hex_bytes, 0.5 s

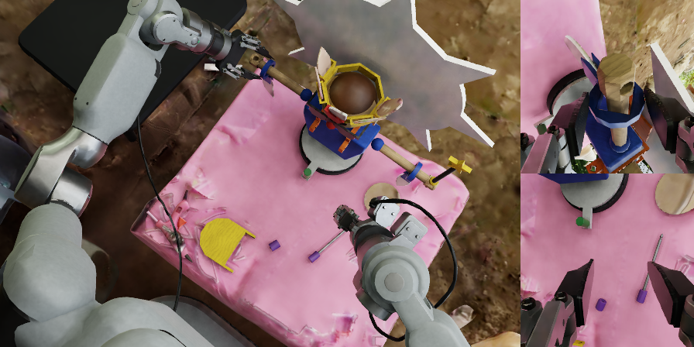R 176 1061 197, -7 90 44, 79 32 -52, 48. L 9 1102 538, 69 72 -1, 53 -50 69, 45. Camera 1275, 0 97 26, 100 0 0

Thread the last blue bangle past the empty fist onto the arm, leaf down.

8008008008008008008597BE7F8831800800800FFF
